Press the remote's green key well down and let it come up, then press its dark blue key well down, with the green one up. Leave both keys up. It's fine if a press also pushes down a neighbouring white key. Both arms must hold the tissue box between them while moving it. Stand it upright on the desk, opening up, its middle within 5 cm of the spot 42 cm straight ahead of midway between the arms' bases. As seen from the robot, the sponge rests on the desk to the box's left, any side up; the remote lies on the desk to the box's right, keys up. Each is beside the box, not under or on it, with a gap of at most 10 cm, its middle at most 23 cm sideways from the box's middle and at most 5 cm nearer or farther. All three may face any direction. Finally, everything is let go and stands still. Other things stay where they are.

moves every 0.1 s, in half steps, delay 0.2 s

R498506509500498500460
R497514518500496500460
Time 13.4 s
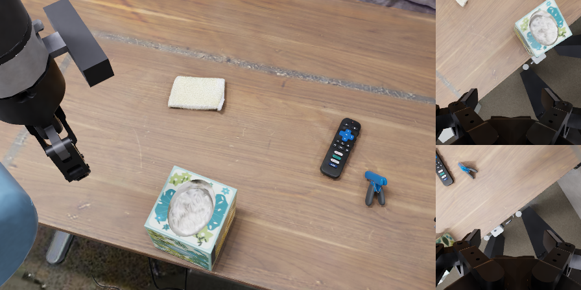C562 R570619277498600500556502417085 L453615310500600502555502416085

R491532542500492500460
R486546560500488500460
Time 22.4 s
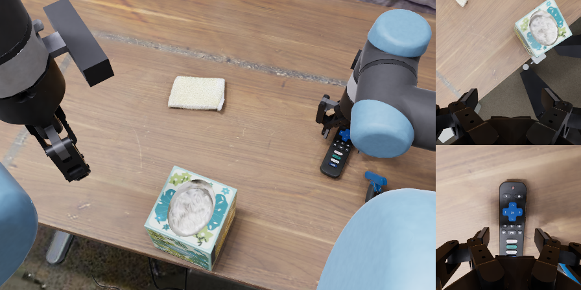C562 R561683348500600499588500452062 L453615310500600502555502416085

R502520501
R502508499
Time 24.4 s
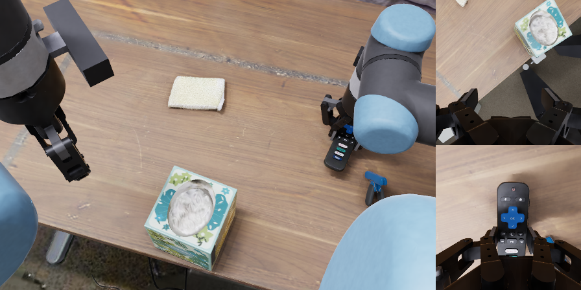C562 R561678348500600499588500452038 L453615310500600502555502416085

R501494502
R501496502
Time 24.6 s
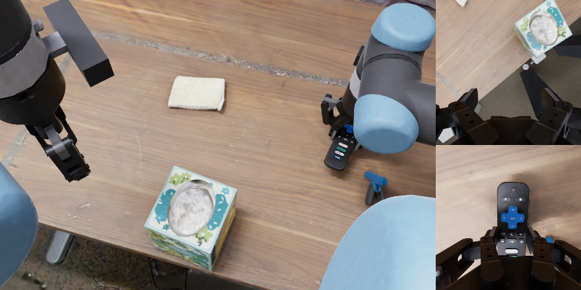C562 R561678348500600499588500452038 L453615310500600502555502416085

R501496502
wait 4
R491500492
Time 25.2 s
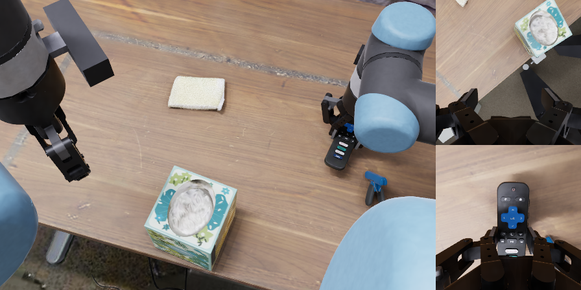C562 R561677348500600499588500452038 L453615310500600502555502416085

R482500482
R459500458500494500490
R443500439500490500490
R429502406502486499490
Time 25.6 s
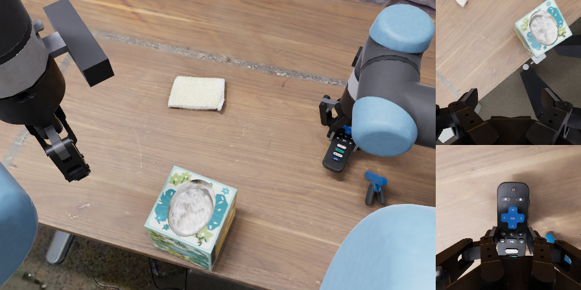C562 R559677345500600499588500453038 L453615310500600502555502416085

R427502386502486499490
R458502362500486500490
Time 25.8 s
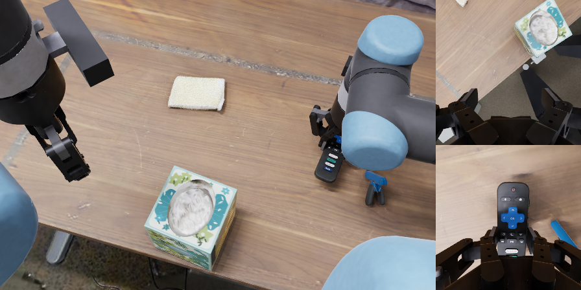C562 R553677338500600500590500457038 L453615310500600502555502416085

R490502357500484500490
R518512368500486500490
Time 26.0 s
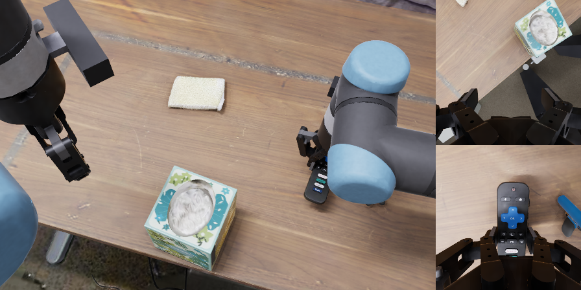C562 R547677326500600500592500461038 L453615310500600502555502416085

R522522388500488500490
R515540437500494500490
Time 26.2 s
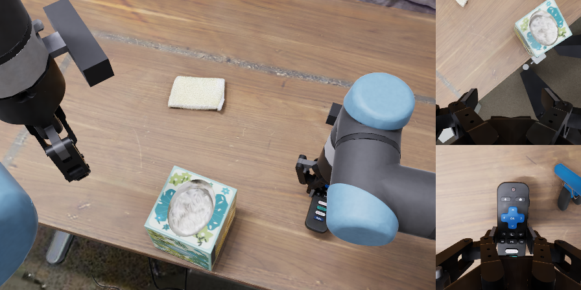C562 R548678313500600500594500465038 L453615310500600502555502416085

R507550473
R499542498
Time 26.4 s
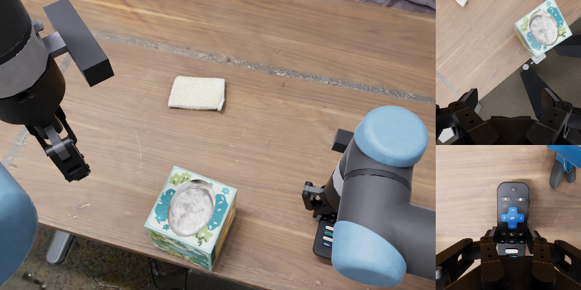C562 R551680305500600500595500468038 L453615310500600502555502416085

R499528496
R497514497
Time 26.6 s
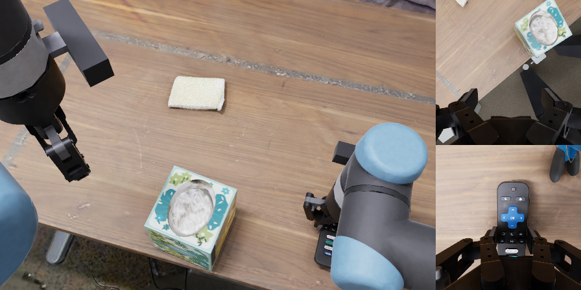C562 R551685305500600500595500468038 L453615310500600502555502416085

R497510497
R498506494
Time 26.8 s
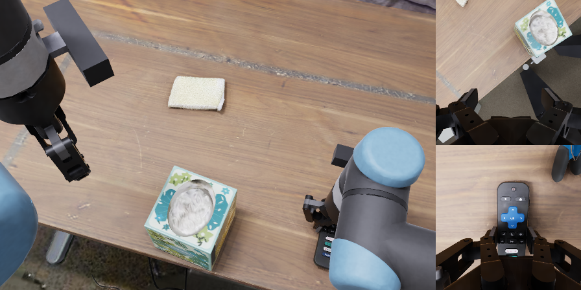C562 R551686305500600501595500468038 L453615310500600502555502416085

R498506494
R499506496
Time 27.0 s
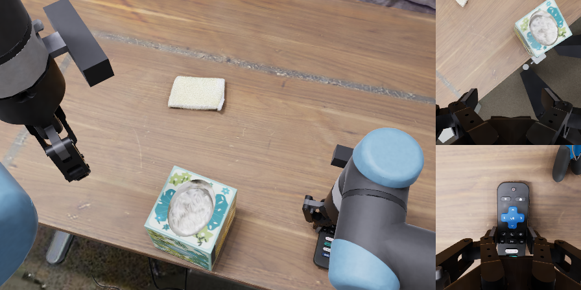C562 R551686305500600500595500468038 L453615310500600502555502416085

R498506499
R498506499
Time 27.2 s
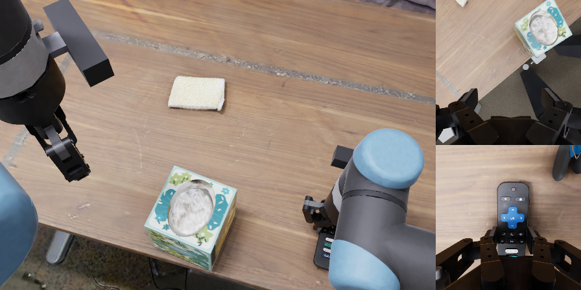C562 R551686305500600500595500468038 L453615310500600502555502416085

R498504499
R497504497
R497504497
R498504499
R498504499
R498504499
R498504499
R498504499
R498502499498500501527 L502506501499502498480
R499500498500500500527 L504512501501506496480
R499486498500500500527 L509526502502514491482
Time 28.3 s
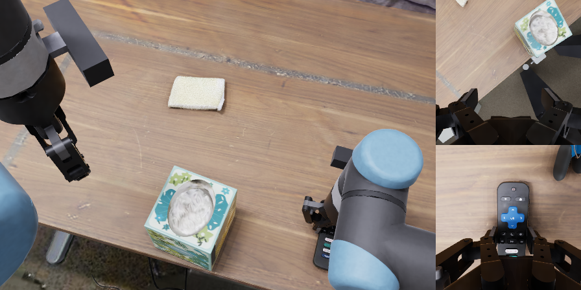C562 R550686305500600500595500468038 L453615310500600502555502416083

R499472498500500500521 L511538503501520487500
R498450501505484503510 L516558506501528481500
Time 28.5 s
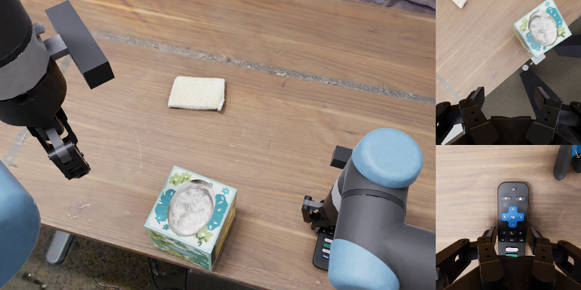C562 R550686305500600500595500468055 L454617310503600503552501414065

R498436501512468507500 L521568507502534477500
R470440496524442512500 L527584507504542470500
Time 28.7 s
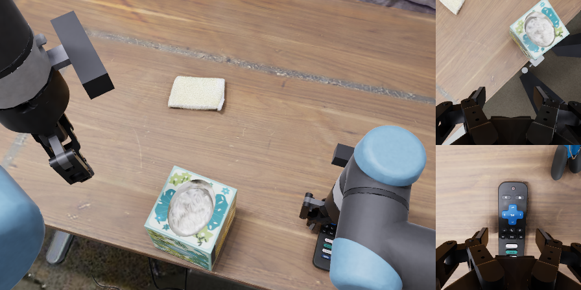C562 R550682305500600500595500470065 L455622311508600502545498411065

R441454490531428514500 L529592508503548468500
R415474487535416515500 L529600508503550466500
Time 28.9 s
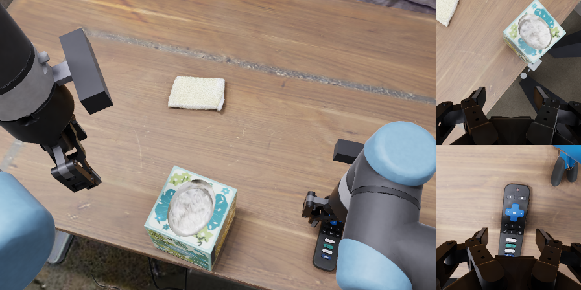C562 R549675305496600507599505485065 L457629311517599501533496406065

R409480487536416517500 L529600508503552468500
R406486484534416517500 L529600508503550466500
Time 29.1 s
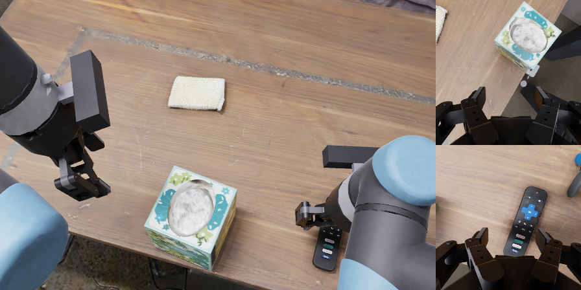C562 R542673304488598516599510512065 L460638312527596499516494402065

R406484484534416517500 L529600508503550466500
R406486484535416515500 L527592507502546470500
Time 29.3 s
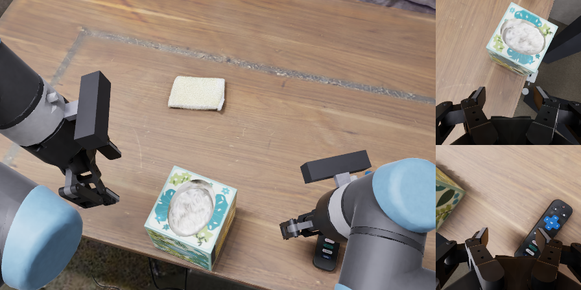C562 R533671303477595522591513540065 L463647313537593494499494400065

R406484484536414517500 L524582505502542472500
R414486483531424514500 L520564505502532479500
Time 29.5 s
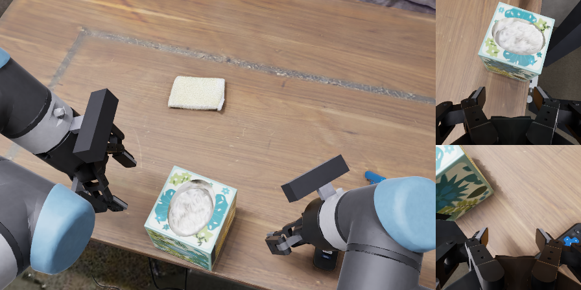C562 R525670301466591525576511564065 L465656313545588488484495401065

R425488484527434513500 L516554504501526481500
R449494488517456510500 L509534504501518489500
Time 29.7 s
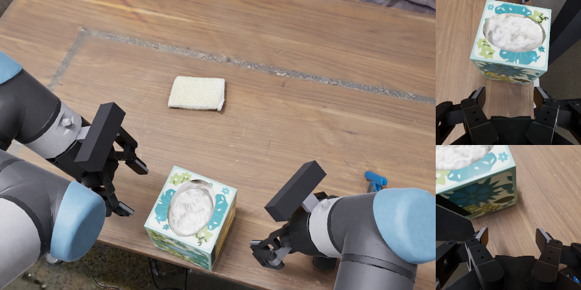C562 R516668300455586524556506582065 L467663314550585483472497404065

R466498491512470507500 L505524503502512491500
R486500496505488503500 L503508503501506496500
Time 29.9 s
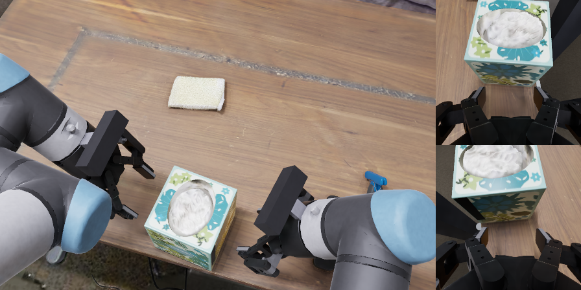C562 R511667299449583522542502591065 L468667314552583480466499406065

R493500496 L503504503
hold
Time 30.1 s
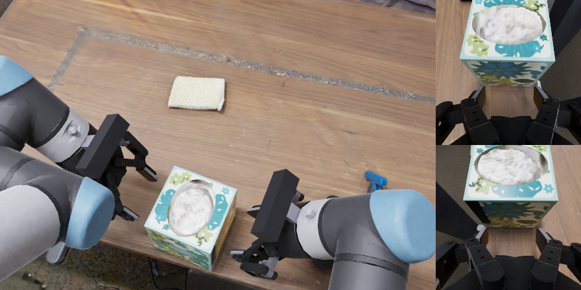C562 R509667299447582521537500593065 L468668314553582479464500407065

hold
hold
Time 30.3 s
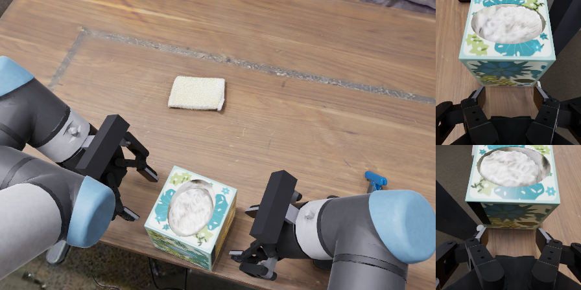C562 R509667299447582521537500593065 L468668314553582478463499407065

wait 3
R495508504 L504502501
R492514509 L508506500
R484526515 L515512496
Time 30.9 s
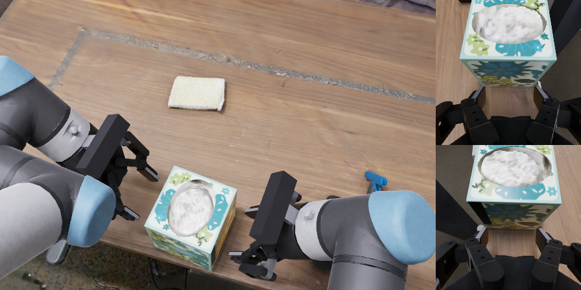C562 R509667298447582521537500593065 L469668314554582478463500407065

R479532521500502500500 L522516491500502500500
R476524519 L522512489
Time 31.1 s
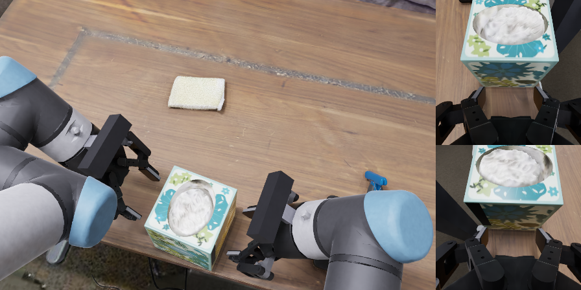C562 R508669299446582521537500593065 L470669314554582479463500407065

R482510516 L516506491
R490498509 L507502494
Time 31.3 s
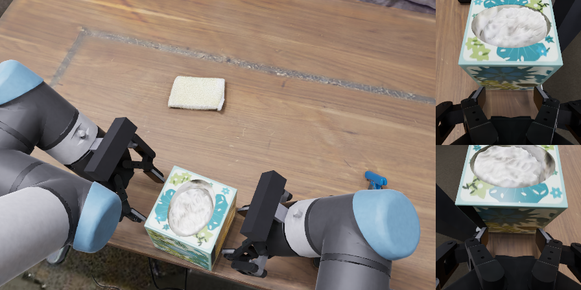C562 R505673301446582521537500593065 L472670314554582478462500407065

R498498507 L503502495
R501498504 L499502498
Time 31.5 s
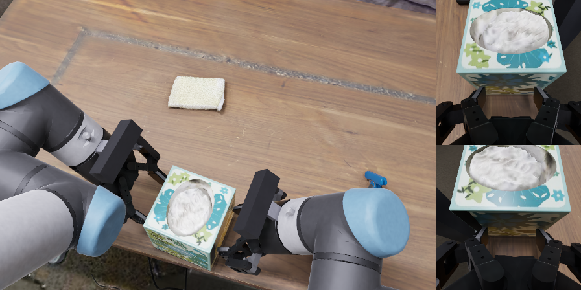C562 R504673302446582521537500593065 L473670313554582478462500407065

R501500504
hold
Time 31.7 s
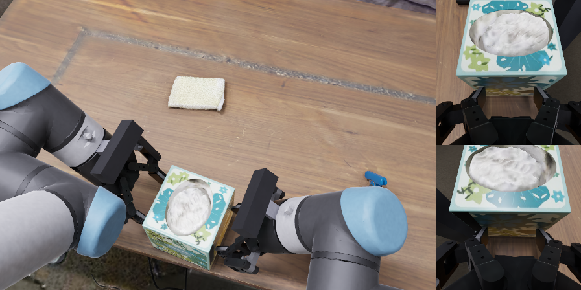C562 R504672302447582521537500593065 L473670313554582478462500407065

hold
hold
hold
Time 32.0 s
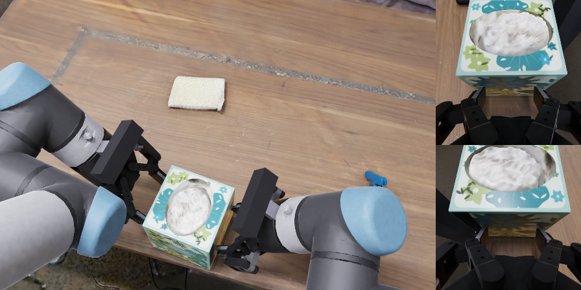C562 R504672302447582521538500593065 L473670313553582478462500407065

R497498503 L503500497
R493498504 L507500494
R491500505 L509500495
R492500507 L511500495
R492496507 L508498493
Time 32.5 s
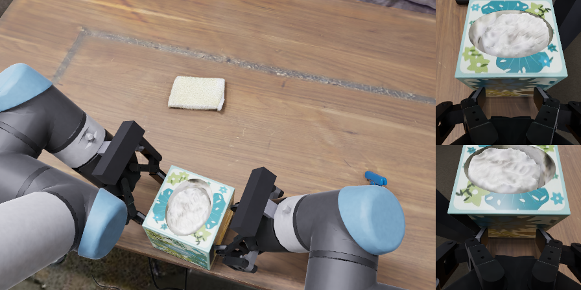C562 R503673302447582521538500593066 L474670313553582479463500407065

R491494505 L508496493
R500500500500500500500 L500500500500500500500
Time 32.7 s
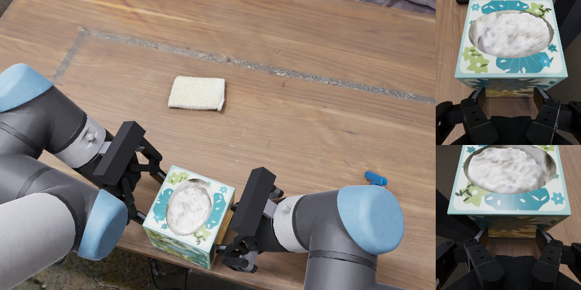C562 R504673302447583521538501593065 L473670314553582479463500407065

R500500500 L500500500
R504500499 L496502501
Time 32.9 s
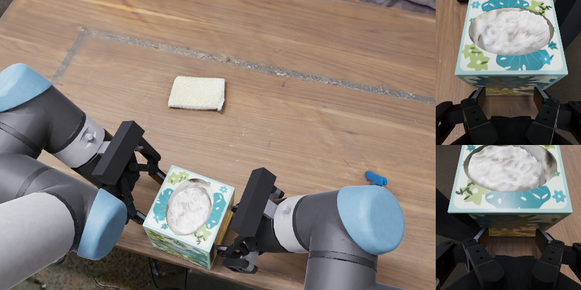C562 R503673302448583521538501593065 L473670313553582479463500407065

hold
hold
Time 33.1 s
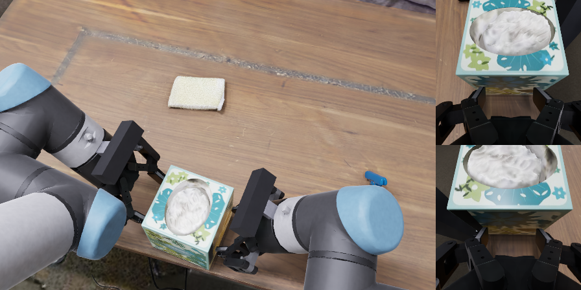C562 R504673302448583521538501592065 L473670313553583480463500407065

hold
hold
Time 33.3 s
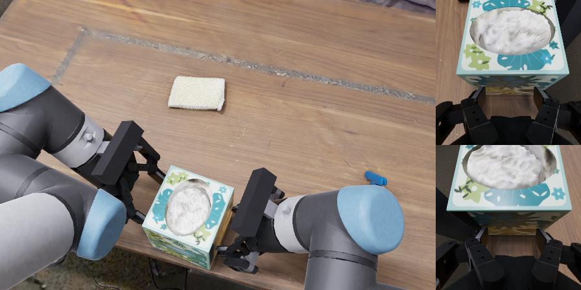C562 R504673302448583521538501593065 L473670313553582479463500407065

R499492498
R499486496502498501500 L499500498
R498482494 L499498496498500499500
R498482494 L498498494
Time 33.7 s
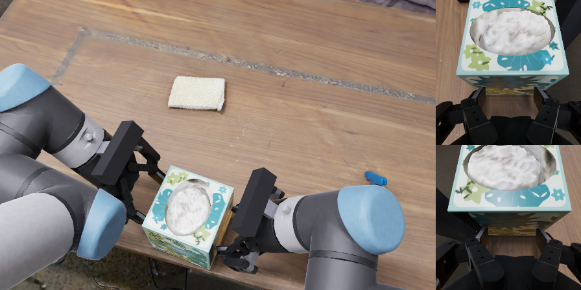C562 R504672301447582521538501593065 L473670313553582479463500407065

R499488496
R499494498
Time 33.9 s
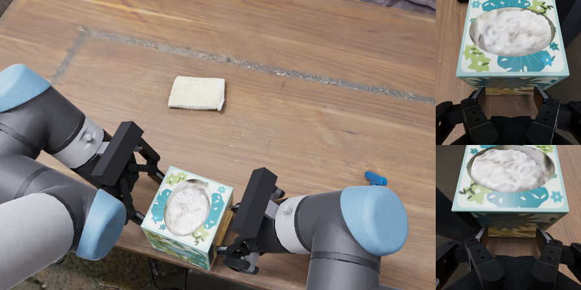C562 R503670301447582521537500593065 L473670313553582478463499407065

hold
hold
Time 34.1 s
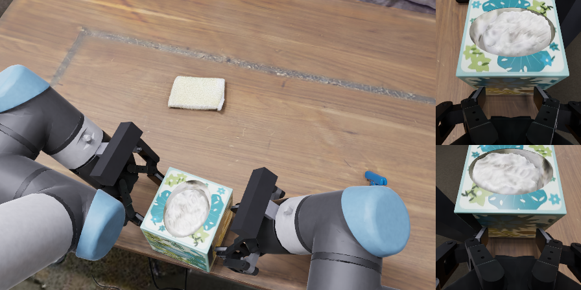C562 R503670301447582521537500593065 L473670312553582478463499407065

hold
R498500501 L502500501
L502500501
R497500503 L504500499
R499498502 L502498499
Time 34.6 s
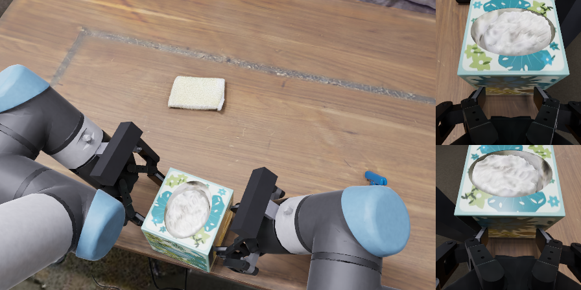C562 R503670301447582521537500593065 L473670313553582478463499407065

R499496502 L502496499
R500482500 L501480502
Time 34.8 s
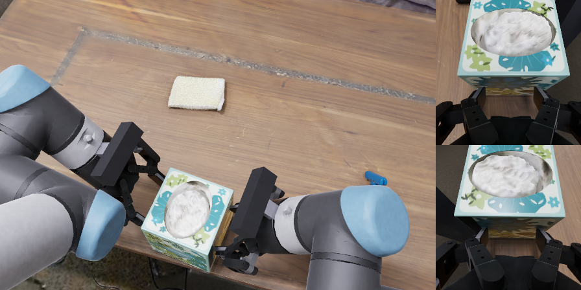C562 R503670301447582521537500593065 L473670312553582478463499407065

R500466500 L501464502
R501460502 L501458502
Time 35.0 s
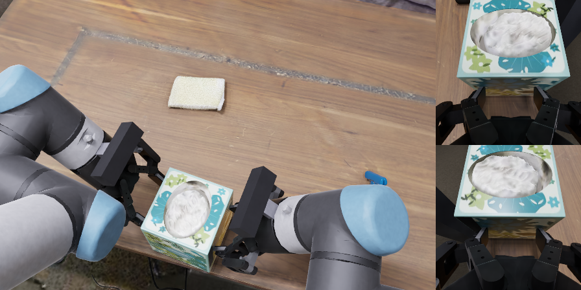C562 R503669301447582521537500593065 L473670312553582478463499407065

R501462502 L501462502
R501478502 L501478502
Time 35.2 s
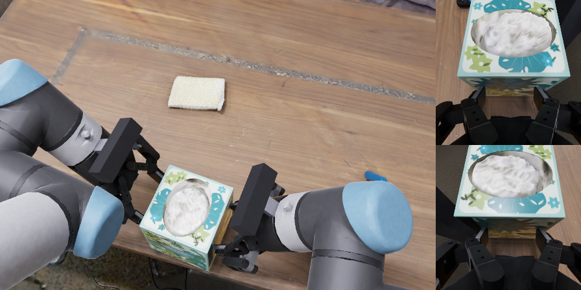C562 R503665301447582521537500593065 L473666312553582478463499407065

R500490500 L501490502
hold
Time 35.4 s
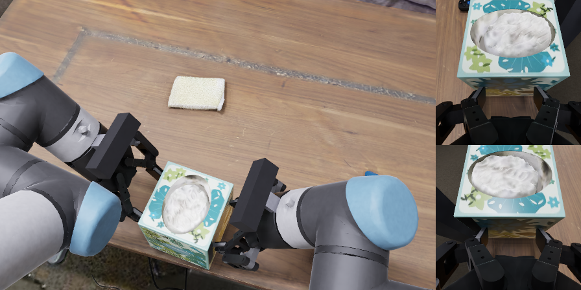C562 R503662301447582521537500593065 L473663312553582478463499407065

hold
R510500505 L514498504
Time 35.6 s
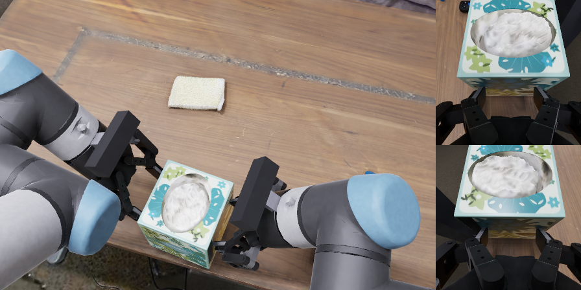C562 R503662301447582521537500593065 L473663312553582478463499407065

R521500508 L527498507
R553500516 L556498515
R575500520 L576500520
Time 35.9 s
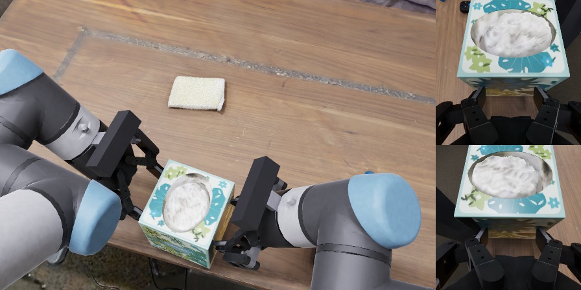C562 R505662301447582521537500593065 L475663313553582478463499407065

R595498527 L599500525
R601498527 L605500526
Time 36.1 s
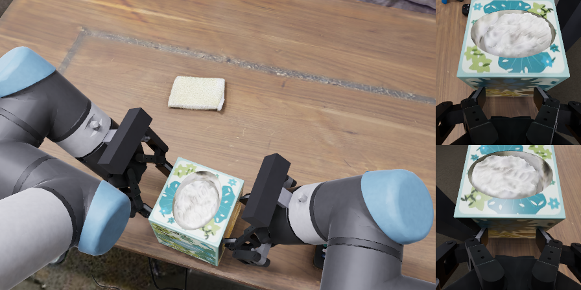C562 R511662303447582521537500593065 L481663314553582479463499407065

R600506527 L603506526
R591514526 L594512523
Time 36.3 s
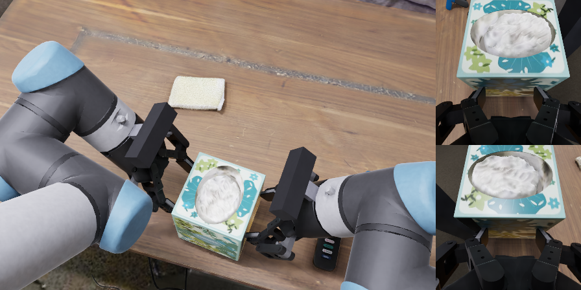C562 R520662305447582521537500593065 L491663317553582479463499407065

R554530515 L558528514
R523540506 L526540505
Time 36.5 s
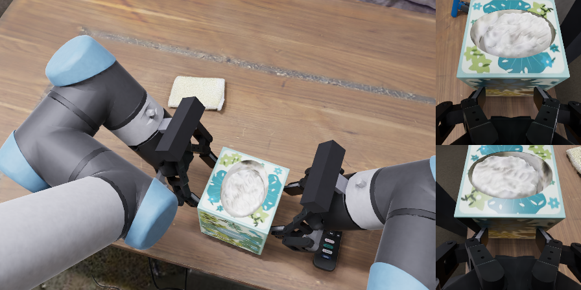C562 R529663308447582521537500593065 L499664319553582479464499407065

R500536500 L504536501
R498526501 L504524499
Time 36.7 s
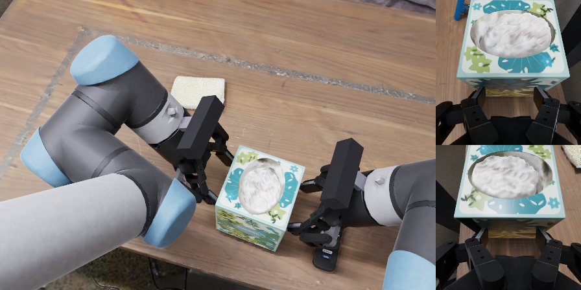C562 R532666309447582521537500593065 L502667320553582479464500407065

R498512501 L504510499
R498506501 L501506498
